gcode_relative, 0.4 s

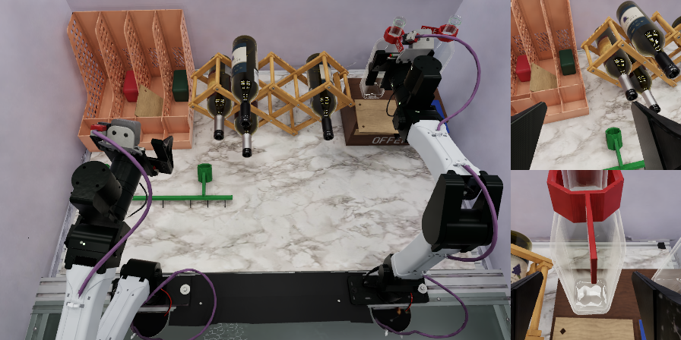R 525 -316 273, 99 1 -10, 1 -100 0, 86. L 250 257 339, 98 -19 0, -19 -98 -1, 82. Camera -170 42 941, 49 -1 -87, -1 -100 0

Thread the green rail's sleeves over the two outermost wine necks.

T1 G91 G1 X-70.0 Y48.5 Z-1.8 A0.6 B7.9 C-6.2 S86.4
T2 G91 G1 X0.0 Y0.0 Z0.0 A0.0 B0.0 C0.0 S82.4
